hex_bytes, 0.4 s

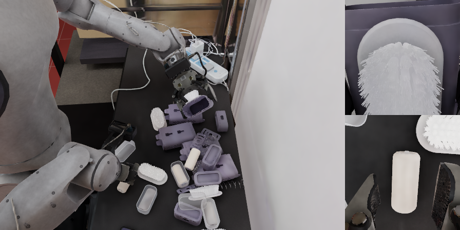R -132 692 379, 15 88 45, 95 0 -32, 46. L 76 579 514, 38 25 -89, -84 50 -22, 85. Camera 753, 0 76 65, 100 0 0

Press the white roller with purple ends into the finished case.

74C80194E8007F67FFA47800800800800800800A0C
